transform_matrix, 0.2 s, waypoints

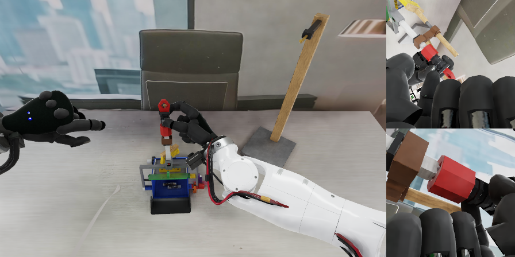R 527 46 278, 6 94 35, -96 -4 26, 20, tips -15 -133 191, -7 -159 190, -19 -117 104, -8 -115 99, 5 -116 88. L 444 201 308, 15 -52 -84, 60 -63 50, 21, tips -16 141 198, -11 164 191, -13 122 113, 1 121 103, 13 122 90. Camera 90 -16 695, 69 -1 -73, -2 -100 0
right matrix: -0.257 -0.965 0.056 0.527 0.350 -0.039 0.936 0.046 -0.901 0.260 0.348 0.278; gripper: 0.020; thumb: -0.015 -0.133 0.191; index: -0.007 -0.159 0.190; middle: -0.019 -0.117 0.104; ring: -0.008 -0.115 0.099; little: 0.005 -0.116 0.088
left matrix: 0.785 0.601 0.151 0.444 0.579 -0.625 -0.523 0.201 -0.220 0.498 -0.839 0.308; gripper: 0.021; thumb: -0.016 0.141 0.198; index: -0.011 0.164 0.191; middle: -0.013 0.122 0.113; ring: 0.001 0.121 0.103; little: 0.013 0.122 0.090

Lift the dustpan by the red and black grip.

right matrix: -0.257 -0.965 0.055 0.526 0.352 -0.041 0.935 0.046 -0.900 0.260 0.350 0.290; gripper: 0.000; ring: -0.009 -0.115 0.098
left gripper: 0.024; index: -0.011 0.164 0.190
